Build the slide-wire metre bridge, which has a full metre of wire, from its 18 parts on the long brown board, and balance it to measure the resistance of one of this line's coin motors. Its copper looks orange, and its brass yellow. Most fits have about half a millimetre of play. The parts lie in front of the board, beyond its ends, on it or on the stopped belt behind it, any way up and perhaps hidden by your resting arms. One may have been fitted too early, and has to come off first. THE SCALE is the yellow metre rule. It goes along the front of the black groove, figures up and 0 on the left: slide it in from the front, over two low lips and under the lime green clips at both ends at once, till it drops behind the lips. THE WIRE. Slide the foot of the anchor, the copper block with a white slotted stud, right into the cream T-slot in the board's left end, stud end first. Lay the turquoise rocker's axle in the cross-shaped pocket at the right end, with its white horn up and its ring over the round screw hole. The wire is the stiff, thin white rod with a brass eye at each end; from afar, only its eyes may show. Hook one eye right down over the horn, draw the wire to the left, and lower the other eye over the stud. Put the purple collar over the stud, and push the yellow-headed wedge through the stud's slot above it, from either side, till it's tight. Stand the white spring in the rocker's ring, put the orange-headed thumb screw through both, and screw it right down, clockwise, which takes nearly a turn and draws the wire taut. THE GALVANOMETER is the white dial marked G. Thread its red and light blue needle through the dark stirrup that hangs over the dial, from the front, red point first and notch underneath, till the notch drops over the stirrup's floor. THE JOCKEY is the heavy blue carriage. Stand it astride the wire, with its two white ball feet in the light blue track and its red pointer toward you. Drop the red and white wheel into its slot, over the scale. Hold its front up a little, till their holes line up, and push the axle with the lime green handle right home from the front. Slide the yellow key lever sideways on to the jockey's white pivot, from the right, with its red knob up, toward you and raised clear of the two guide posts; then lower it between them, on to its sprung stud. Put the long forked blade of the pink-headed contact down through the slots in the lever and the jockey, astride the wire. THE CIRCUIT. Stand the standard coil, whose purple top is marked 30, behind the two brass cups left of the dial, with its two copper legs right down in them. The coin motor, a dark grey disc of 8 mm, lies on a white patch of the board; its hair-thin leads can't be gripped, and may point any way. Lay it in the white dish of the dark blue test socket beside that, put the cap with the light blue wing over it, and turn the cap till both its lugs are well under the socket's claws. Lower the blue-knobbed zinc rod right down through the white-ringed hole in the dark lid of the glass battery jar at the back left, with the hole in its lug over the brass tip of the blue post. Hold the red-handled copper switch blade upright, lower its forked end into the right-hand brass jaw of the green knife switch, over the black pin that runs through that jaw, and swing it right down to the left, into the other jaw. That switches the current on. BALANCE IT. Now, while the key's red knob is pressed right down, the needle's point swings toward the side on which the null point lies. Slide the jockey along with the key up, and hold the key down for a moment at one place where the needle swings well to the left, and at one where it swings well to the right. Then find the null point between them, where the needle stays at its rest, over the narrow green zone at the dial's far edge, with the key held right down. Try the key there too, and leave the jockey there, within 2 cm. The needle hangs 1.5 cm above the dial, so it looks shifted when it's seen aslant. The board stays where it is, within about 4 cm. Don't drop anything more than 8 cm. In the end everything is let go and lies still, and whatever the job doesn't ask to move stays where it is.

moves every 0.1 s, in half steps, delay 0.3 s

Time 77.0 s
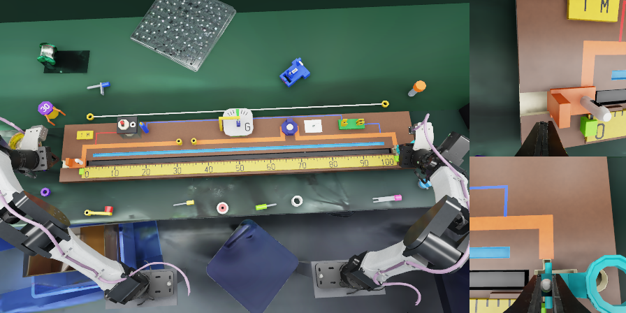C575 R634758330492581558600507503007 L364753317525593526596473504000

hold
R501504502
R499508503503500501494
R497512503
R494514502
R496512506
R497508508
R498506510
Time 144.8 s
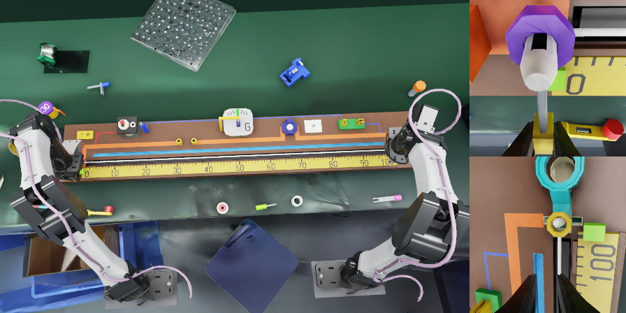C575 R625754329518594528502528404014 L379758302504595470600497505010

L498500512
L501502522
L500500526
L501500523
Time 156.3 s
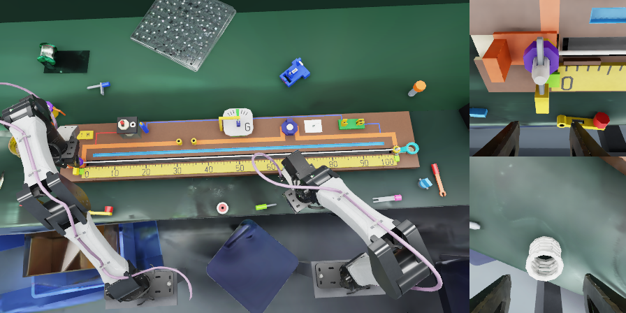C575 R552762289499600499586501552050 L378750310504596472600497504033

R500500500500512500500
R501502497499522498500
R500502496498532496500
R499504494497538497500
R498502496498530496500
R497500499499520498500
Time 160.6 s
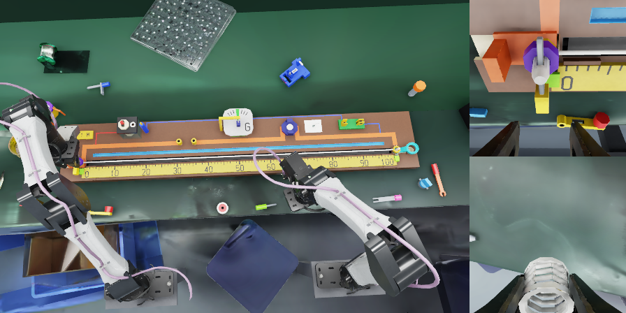C575 R552764288500600498594501534030 L378750310504596472600497504033

R567418519503482501490
R587406530503474503490
R593428529500470500490
R591452524497466497490
R582470519497464497490
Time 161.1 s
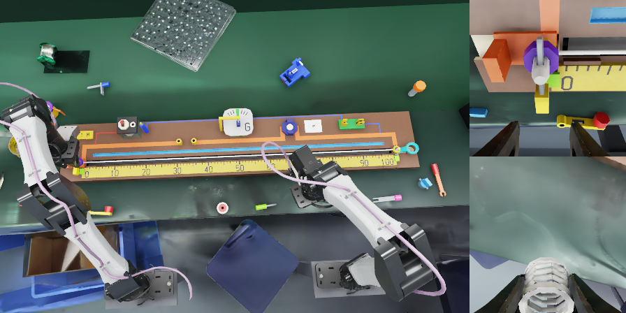C575 R558756291499600499593501536030 L378750310504596472600497504033

R580480524497464497490
R579484531499466498490
R579490538499466498490
R581498537497466497490
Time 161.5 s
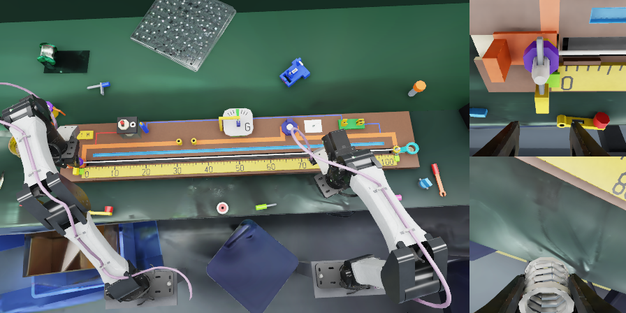C575 R572748297499600500589501545030 L378750310504596472600497504033

R582502534497466497490
R581502532499468498490
R583502530499468498490
R581502532499468498490
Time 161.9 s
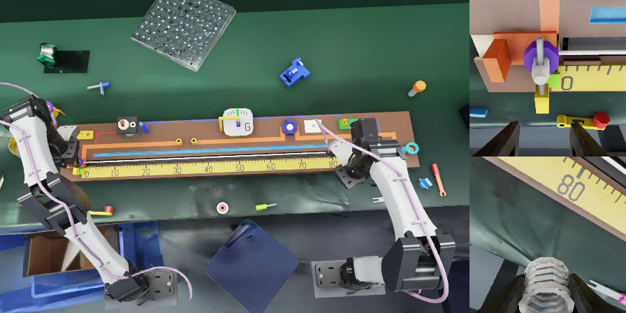C575 R585746303499600500584501555030 L378750310504596472600497504033

R580502535497468499490
R581504532497470499490
R583504530497470499490
R581504526497470499490
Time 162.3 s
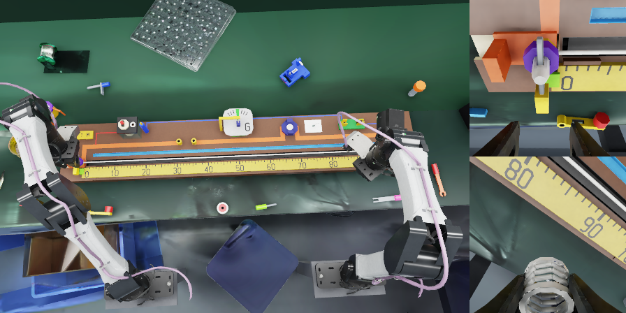C575 R599745309500600501577499563030 L378750310504596472600497504033

R579506527497470499490
R579508527496470500490
R578510525496472500490
R579512527496472500490
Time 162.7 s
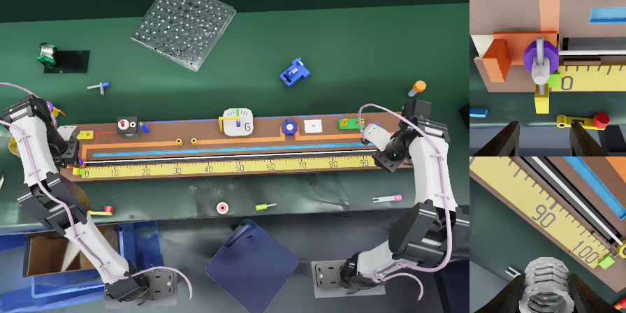C575 R611745315501600501571498570030 L378750310504596472600497504033

R578514525496474500490
R578516525494474501490
R576524526494474501490
R570530522494476501490
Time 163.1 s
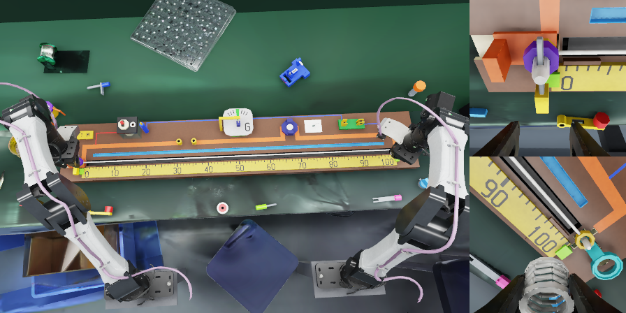C575 R624745321502600502563497577030 L378750310504596472600497504033

R559532516492478501490
R544528507493482503490
R531530502494486502490
R523532497494490502490
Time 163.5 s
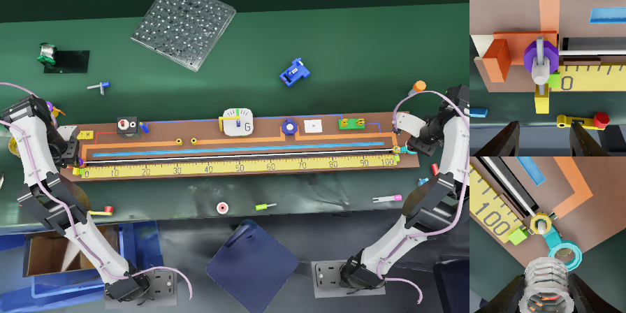C575 R638748328503600502555496584030 L378750310504596472600497504033

R516534497494492502490
R515534500496494502490
R516532502496494502490
R516522502
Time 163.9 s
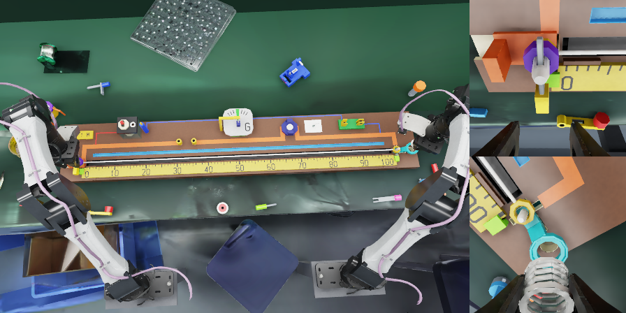C575 R643751330503600501550498587030 L378750310504596472600497504033

R513524501
R510526498
R507530497
R507532495
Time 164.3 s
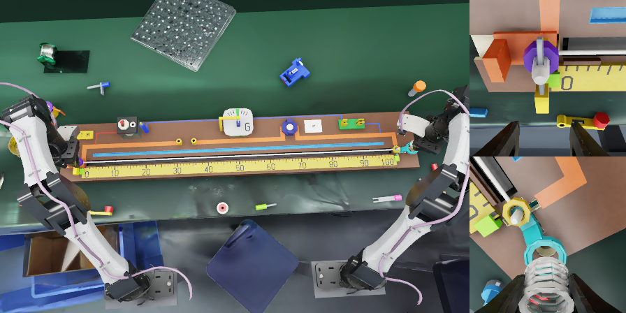C575 R644754330502600500548499588030 L378750310504596472600497504033

R505532491
R504528489
R503526488
R502526488
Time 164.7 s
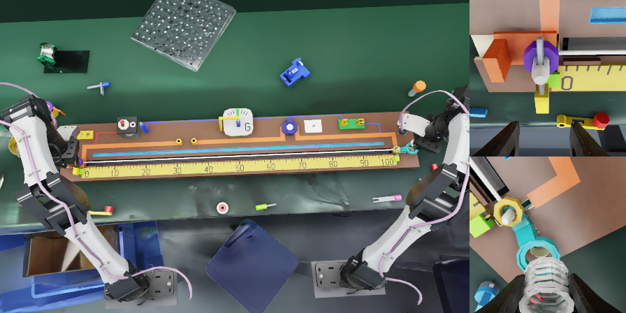C575 R645755332503600502547497588030 L378750310504596472600497504033

R502522488
R501514493
R501504497
hold
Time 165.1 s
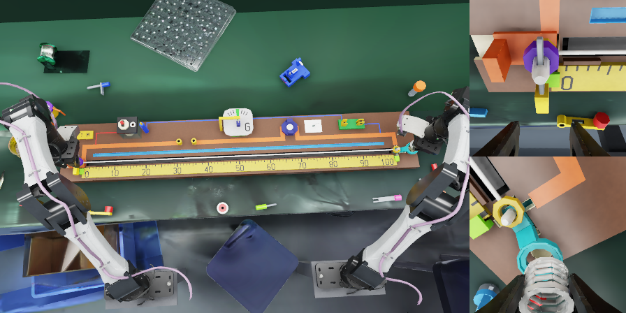C575 R645757331502600500547499588030 L378750310504596472600497504033

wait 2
R500504500
R502510499
R502510499
R502514499
R502516499
